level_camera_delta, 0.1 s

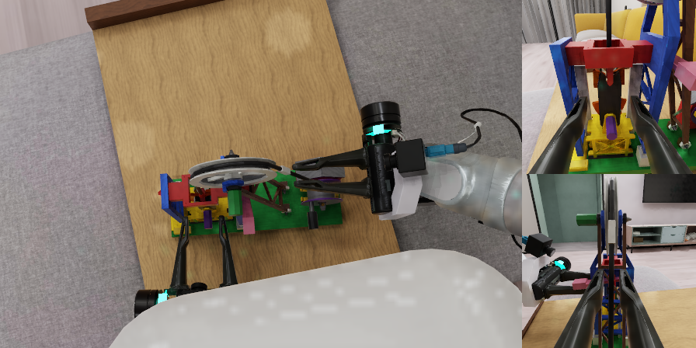R 46 592 118, -99 -15 -7, -8 0 100, 13. L -68 662 71, -3 0 100, 100 0 3, 37. Camera 781, 0 98 20, 100 0 0

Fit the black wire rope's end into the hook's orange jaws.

R505501500500500500499 L500500500500500500501
